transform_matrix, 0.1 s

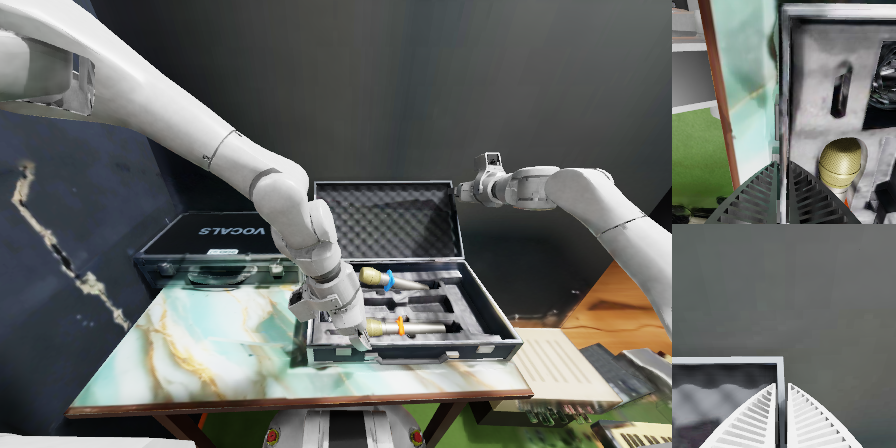R 628 -376 250, 90 2 -45, 2 -100 0, 7. L 179 -38 85, 0 -35 -94, 100 2 0, 7. Base. Camera -114 26 597, 84 0 -55, 0 -100 0
right matrix: 0.446 0.017 0.895 0.628 0.008 -1.000 0.015 -0.376 0.895 0.000 -0.446 0.250; gripper: 0.007
left matrix: -0.020 1.000 0.004 0.179 0.938 0.020 -0.347 -0.038 -0.347 -0.003 -0.938 0.085; gripper: 0.007
base: 0.000 0.000 0.000

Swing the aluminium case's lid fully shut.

right matrix: 0.417 0.020 0.909 0.607 0.004 -1.000 0.020 -0.376 0.909 -0.005 -0.417 0.270; gripper: 0.004
left matrix: -0.018 1.000 0.004 0.179 0.938 0.018 -0.347 -0.038 -0.347 -0.003 -0.938 0.085; gripper: 0.002
